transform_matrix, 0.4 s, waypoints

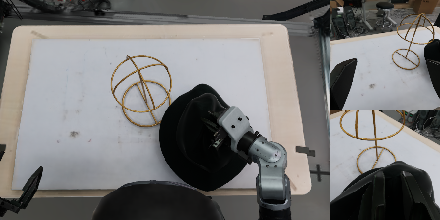R 284 -86 240, 59 68 -43, 76 -65 0, 14. L 152 290 328, 91 -32 -27, -32 -94 5, 82. Camera 111 7 860, 29 1 -96, 3 -100 0
right matrix: 0.279 0.756 0.592 0.284 0.327 -0.654 0.682 -0.086 0.903 0.004 -0.430 0.240; gripper: 0.014
left matrix: 0.270 -0.324 0.907 0.152 -0.042 -0.945 -0.325 0.290 0.962 0.050 -0.268 0.328; gripper: 0.082

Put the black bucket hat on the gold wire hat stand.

right matrix: 0.217 0.845 0.489 0.326 0.368 -0.534 0.761 -0.129 0.904 0.015 -0.427 0.362; gripper: 0.000
left matrix: 0.270 -0.324 0.907 0.152 -0.042 -0.945 -0.325 0.290 0.962 0.049 -0.268 0.328
